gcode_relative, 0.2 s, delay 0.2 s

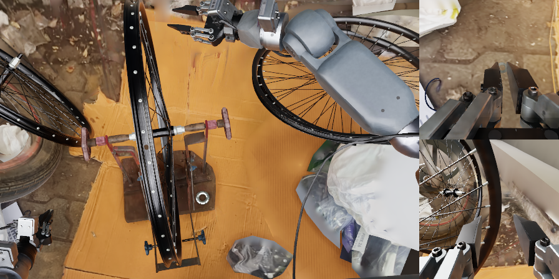R 674 127 471, 37 90 -23, 92 -33 22, 35. L 350 525 51, 76 -10 -64, -13 -99 0, 9. Camera 109 83 1187, 36 -2 -93, -6 -100 0

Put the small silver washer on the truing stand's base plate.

T1 G91 G1 X0.0 Y0.0 Z0.0 A0.0 B0.0 C0.0 S35.5
T2 G91 G1 X-6.3 Y-24.7 Z5.4 A-0.1 B0.1 C-3.8 S3.1
